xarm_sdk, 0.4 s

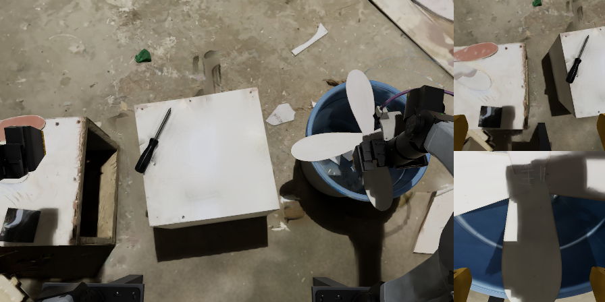R 318 -355 333, -1 1 -100, 11 -99 -1, 88. L 271 330 671, 46 1 -89, 1 -100 0, 93. Camera 143 1 1174, 22 1 -97, 1 -100 0
right.set_servo_cartesian([317.9, -355.1, 333.2, -179.6, 0.7, 6.4])
right.set_gripper_position(802)
left.set_servo_cartesian([270.6, 330.2, 671.4, -179.7, -27.2, 0.6])
left.set_gripper_position(850)

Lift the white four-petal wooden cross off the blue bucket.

right.set_servo_cartesian([317.5, -355.8, 303.3, -179.5, 0.8, 6.3])
right.set_gripper_position(801)
